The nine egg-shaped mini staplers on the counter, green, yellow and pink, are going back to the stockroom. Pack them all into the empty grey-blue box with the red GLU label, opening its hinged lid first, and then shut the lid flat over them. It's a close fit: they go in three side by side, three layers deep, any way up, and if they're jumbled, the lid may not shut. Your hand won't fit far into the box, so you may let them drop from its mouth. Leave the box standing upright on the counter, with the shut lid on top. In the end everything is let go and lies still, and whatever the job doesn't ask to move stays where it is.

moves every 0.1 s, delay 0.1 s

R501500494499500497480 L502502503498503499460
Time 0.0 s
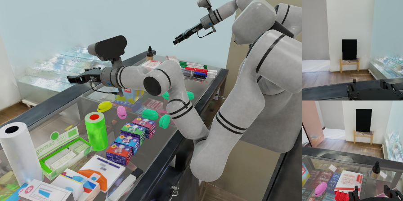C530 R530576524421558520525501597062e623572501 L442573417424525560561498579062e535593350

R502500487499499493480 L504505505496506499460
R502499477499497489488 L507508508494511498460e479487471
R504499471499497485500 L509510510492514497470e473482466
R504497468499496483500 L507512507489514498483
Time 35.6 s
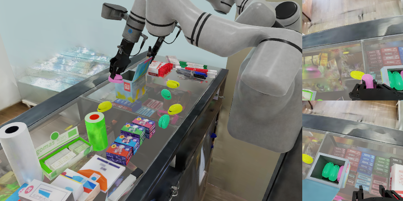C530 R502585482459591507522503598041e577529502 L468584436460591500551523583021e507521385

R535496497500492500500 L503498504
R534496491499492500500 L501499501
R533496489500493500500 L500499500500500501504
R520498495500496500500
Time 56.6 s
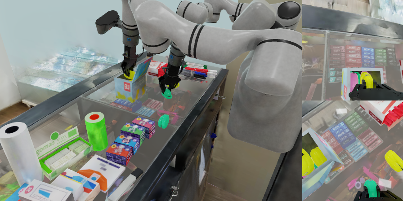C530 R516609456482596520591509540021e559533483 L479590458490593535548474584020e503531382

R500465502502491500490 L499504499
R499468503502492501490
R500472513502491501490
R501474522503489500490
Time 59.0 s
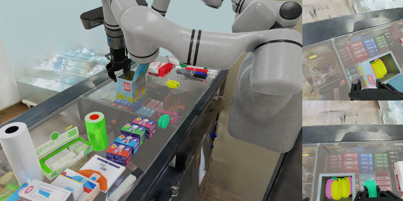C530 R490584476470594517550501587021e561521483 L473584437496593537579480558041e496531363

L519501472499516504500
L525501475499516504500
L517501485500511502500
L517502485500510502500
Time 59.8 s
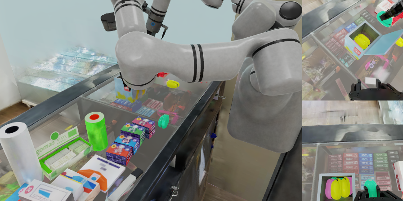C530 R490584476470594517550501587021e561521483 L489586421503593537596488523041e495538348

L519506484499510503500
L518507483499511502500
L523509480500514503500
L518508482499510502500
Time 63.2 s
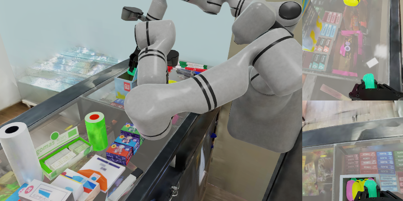C530 R482590465462593503549517586021e560526483 L512611409511594532594500466024e501556336

R499499502500500500511 L500481500500497500490
R499499500500500500507 L498472500499491502490
L498468499498486504490
R503493505500500500511 L493469502499486505490
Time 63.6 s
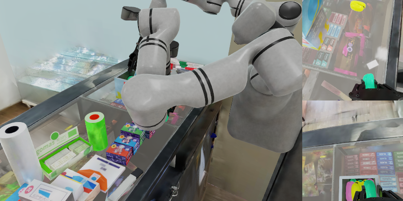C530 R482590465462593503549517585031e560526483 L512603409508594533598500478024e499551337

R506488510501500500511 L488472503499485505490
R512489521502500501507 L484479504499486505490
R518495528503499500500 L482485506499489505490
R519498530503500500500 L483489505499489503490
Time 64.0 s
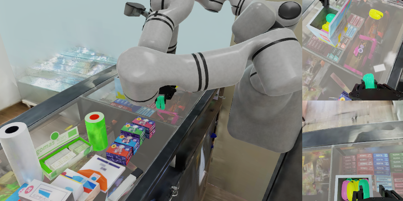C530 R485587470462593504548516587041e563525487 L507593411496595532600505500024e496541342

R524500520503499500500 L482490506499489503490
R531503513503499500500 L479492506499488503490
R533504511503499500500 L478492507499489503490e499483507
R534505507504499500500e519508518 L478493507499489503490e499482507
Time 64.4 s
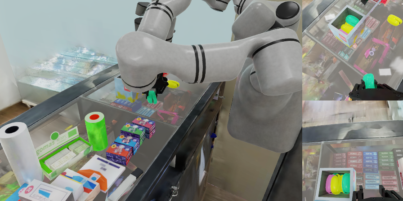C530 R496587477462592508546512588041e571526496 L500590413487595528598508517024e495537346

R535507501504499500500e517509515 L476491509500488503490
R534509498503499500500 L477492509499488503490
R534508499503499500500 L478493509499488503490
R535507498504499500500 L480494510500489502490
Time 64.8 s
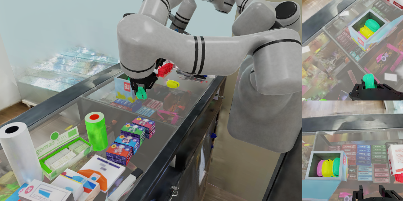C530 R510590477462592511545508589041e578528502 L490587416479595524593512534024e495531350

R535507497504499499500 L480495510499489502490
R532512497504498499500 L478497511499487503490
R531517498504498500500 L477497513499487503490
R525516499503498500500 L482497511499490502490
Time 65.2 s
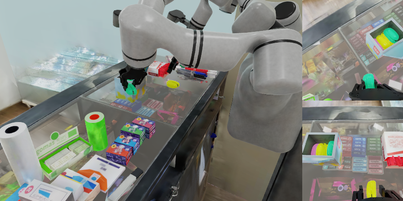C530 R524595475462591515543503590041e582529505 L481586420472594518585516550024e496529357

R512516501 L480497514500487502490
R503519502502500500500 L475498517499484503490
R501513499e496513498 L477498521499484504490
R501504497 L484498521500485503490
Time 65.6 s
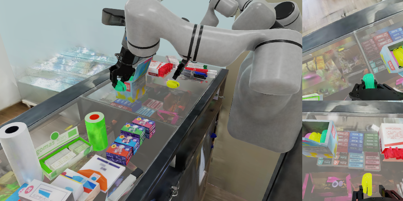C530 R528601475462591518542500591041e584533506 L471586425465593510572520567024e498526367

L491498515500490502490
L498498514499492502490
L501498515499492502490
L503497515499494501490
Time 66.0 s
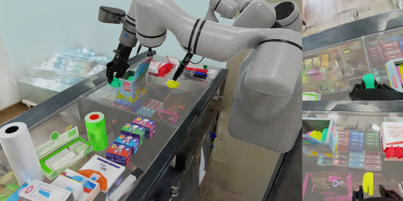C530 R528602475462591517542500591041e583534506 L467585430461592503559523578024e502524378

L502498511500495501490
L501498509500496501490
L502498507500497501490
L503498508500497501490
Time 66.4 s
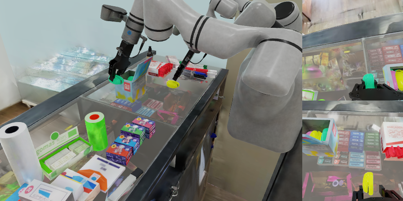C530 R528602475462591517542500591041e583534506 L467585434460592500553523582024e506523385

L503498508500496501490
L503498508500496501490
L502499505
L501499502
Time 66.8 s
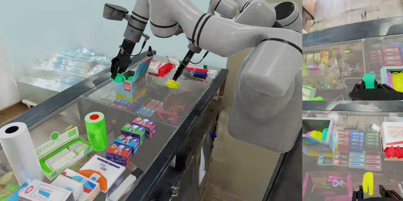C530 R528602475462591517542500591041e583535506 L468584437459591497548524584024e509522389

hold
hold
R497506502500503500500 L503500509503500499490
R494511503500506500500 L507501517507500498490
R492515504500507499500 L512503527511501496490
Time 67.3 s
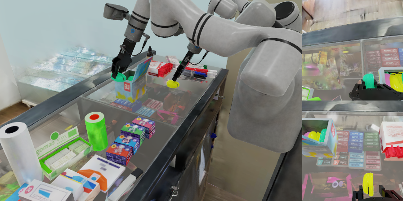C530 R528603475462591519545500589041e583536506 L469584439460592500548521585023e509523389

R490517504500506500500 L515504531513501495490
R493512502500504500500 L510503521509501497490
R495512501 L507503515506501497490
R494514503 L508503516507500497490
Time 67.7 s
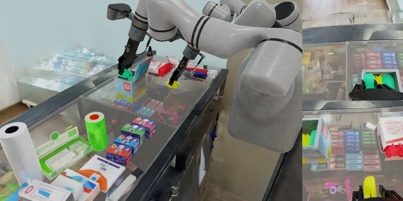C530 R525609477464591521551500586041e580539504 L474585450465592514550506586023e507525388

R497509502500500500472 L505508510505500498490
R499503500500500500472 L501514501
R499501500500500500483 L499510497
R500501500500500500490 L499504497
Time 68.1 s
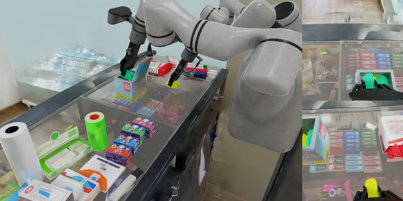C530 R523612478464591522552500586024e580541504 L475588452467592519550500587023e506527386

R500501500500500500490
R500501500500500500490
R501491500 L499500500500500500514
R501481500 L499500500500500500509
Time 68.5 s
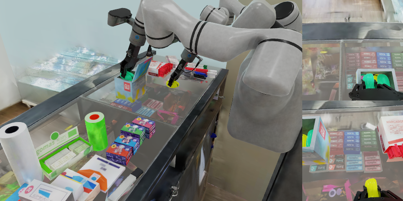C530 R523611477464591521552500586024e580540504 L475589452467592519550500587025e506528386

R497469501500500500490
R496464502500499499490
R496466503
R487471505500500499490 L498495498
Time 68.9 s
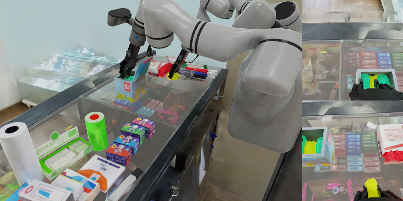C530 R523600477465592520551500586024e579534503 L475589452467592519550500587032e506528386

R477473506e488488491 L496490496
R473473506499501499490e486489489 L496487495
R472481503 L493490486500500500510
R468485501499500499490 L489493476500500500510
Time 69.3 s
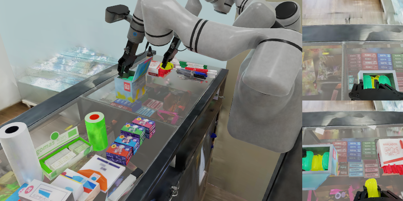C530 R514590480467592520550500586024e575528500 L474586450467592519550500586033e505526384

R466487501499500499490 L486496470500499500507
R466491497499500499490 L493496467
R466495492 L500496464
R468497490499499499490 L502497465e490508473
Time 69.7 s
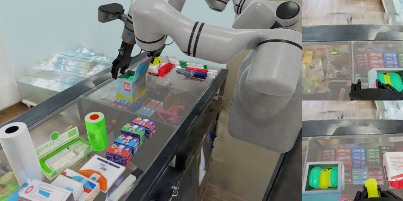C530 R501586480469593518550499586024e567525493 L471584439467592520550500586041e500527374

R476498491 L503497464e492508473
R483499493 L506498463
R486500494499500499490 L506498465
R492499497 L505498469
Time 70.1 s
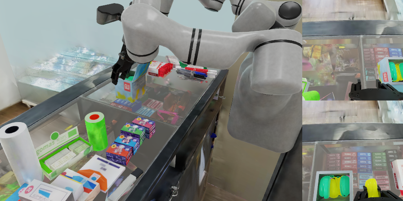C530 R492585477470594517550500587024e562524485 L473582425467592520550499586041e496529362

R497499498 L504498473
L503498478e499492478
L502499482e500490481
L501497486
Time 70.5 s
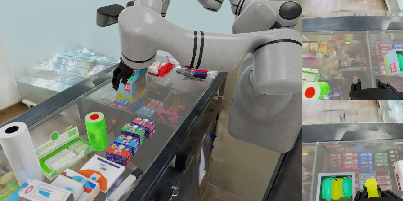C530 R491585476471594517550500587024e560523483 L475581415467592519550500586041e495529354

L501499491
L501499493
L502499492
L502500491e501492490
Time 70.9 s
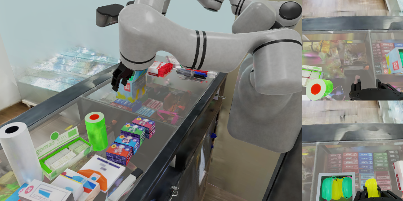C530 R491585476471594517550500587024e560523483 L475581412467592520550500586041e496527349

L502500491e502491489
L501498492
L501499494
L501500497
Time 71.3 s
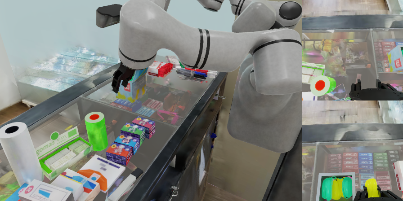C530 R491585476471594517550500587024e560523483 L476580409467592519550500587041e496526346

hold
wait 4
R494501492501500502490
R488502483502500503490
R483503473502499503490
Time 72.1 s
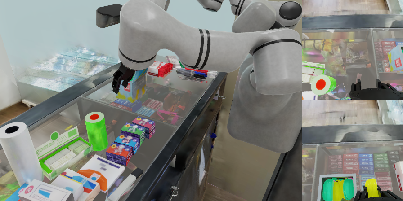C530 R489585475469593518551500586024e559523481 L476580409467592519550500587041e496526345

R481503469502499503490
R483503472502499503490
R486503477501499503490
R488503480501500502490
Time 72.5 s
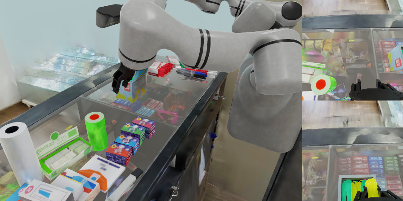C530 R482586464465591520550500587023e555524472 L476580409467592519550500587041e496526345

R493507488
R498510494
R501508500
R501504500
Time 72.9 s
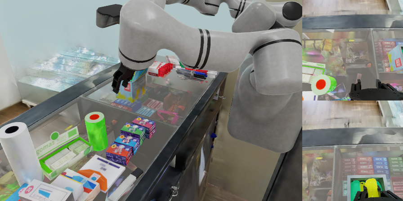C530 R479589460464591521550500587023e553525468 L476580409467592519550500587041e496526345

hold
hold
R500501501500500500514
R500501501500500500509
